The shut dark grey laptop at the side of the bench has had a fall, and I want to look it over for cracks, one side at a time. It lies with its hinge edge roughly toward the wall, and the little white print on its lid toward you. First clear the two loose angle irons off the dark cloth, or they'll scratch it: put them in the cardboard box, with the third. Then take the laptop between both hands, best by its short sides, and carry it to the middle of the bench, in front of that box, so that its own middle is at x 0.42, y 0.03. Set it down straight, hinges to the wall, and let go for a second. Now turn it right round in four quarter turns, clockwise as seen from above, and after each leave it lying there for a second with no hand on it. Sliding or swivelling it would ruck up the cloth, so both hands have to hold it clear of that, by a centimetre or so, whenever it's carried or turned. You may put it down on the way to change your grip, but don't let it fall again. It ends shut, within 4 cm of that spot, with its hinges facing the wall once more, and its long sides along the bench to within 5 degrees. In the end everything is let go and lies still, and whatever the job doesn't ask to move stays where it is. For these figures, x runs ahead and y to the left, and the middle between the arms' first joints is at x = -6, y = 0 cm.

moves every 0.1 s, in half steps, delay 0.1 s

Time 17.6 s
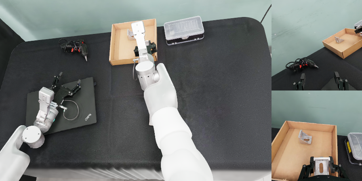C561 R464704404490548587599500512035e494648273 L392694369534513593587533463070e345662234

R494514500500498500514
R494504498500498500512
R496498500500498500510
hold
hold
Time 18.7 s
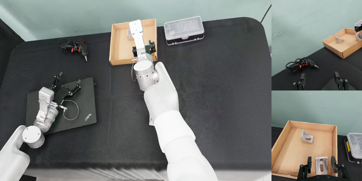C561 R463698400490550586599499512050e497653269 L392694369534513593587533463070e345662234

R503494428488508503516e537536459
R503494430490506499500
R501498426488508501500
R503500426488508503500
R503498426488508503500
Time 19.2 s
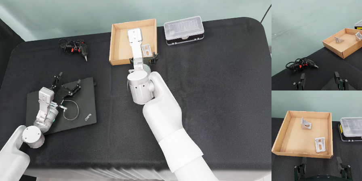C561 R464695382496558581600500505069e504663259 L392694369534513593587533463070e345662234

R505500425488510503500
R499500426490508503500e505522460
R496500424488508503500e507520461
R505500425488508501500
R501498428488508503500
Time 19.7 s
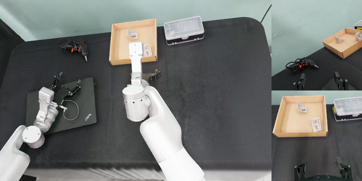C561 R466695363502567575600501496069e504669248 L392694369534513593587533463070e345662234

R499500426488508503500
R497498426488508503500e491516461
R498500424488508503500e495514462
R503498428490508501500
R501502426488508503500
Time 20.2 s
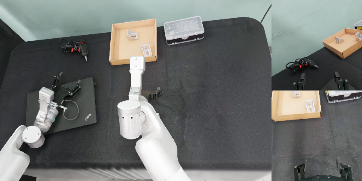C561 R467695345508574567599500488069e500673238 L392694369534513593587533463070e345662234

R497502430488508503500
R497502454492506503500
R495506464494504502500e478504470
R502508466494504502500e471504464
R499510464494504502500
